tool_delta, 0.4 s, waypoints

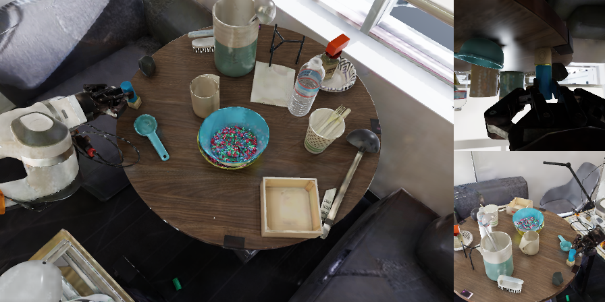R -276 665 510, 58 43 69, -77 1 64, 28. Camera 733, 1 90 44, 100 -1 0

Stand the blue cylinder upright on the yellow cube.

R500500500500499501535
